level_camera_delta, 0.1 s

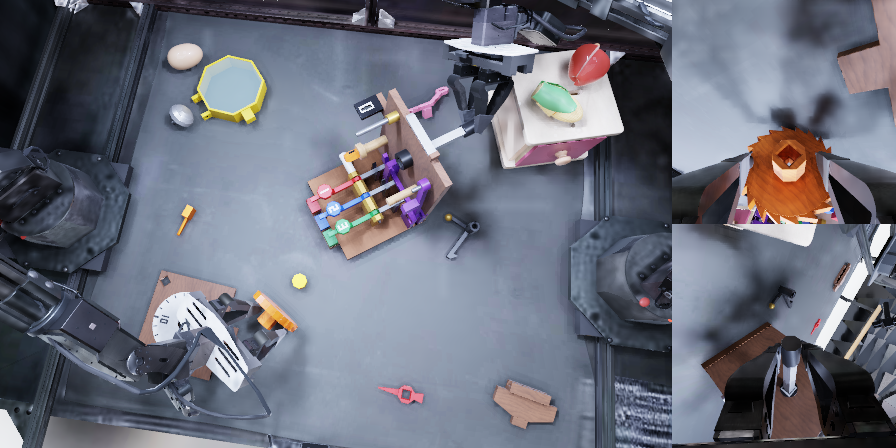R 193 577 286, 6 68 -73, 33 -70 -63, 18. L -114 672 6, 55 82 18, -69 32 65, 49. Camera 718, -1 97 23, 100 1 0

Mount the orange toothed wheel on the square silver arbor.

R500500500500500500487 L498503502501500501463
